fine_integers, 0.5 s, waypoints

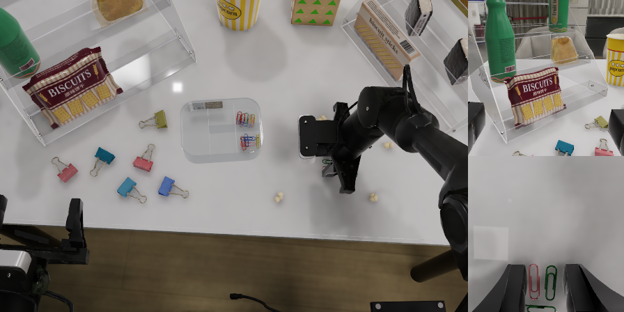R 325 -157 14, -3 20 -98, 100 2 -2, 24. L 180 289 178, 100 -1 -3, -1 -100 -6, 90. Camera 7 6 850, 36 1 -93, 4 -100 0
32546,-15674,1432,-20845,-21217,-1911,2421,18006,28890,17816,-22337,827,-21588,8960

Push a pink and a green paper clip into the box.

32362,-15572,1096,-20737,-21316,-1853,1417,18010,28885,17820,-22344,815,-21597,8960
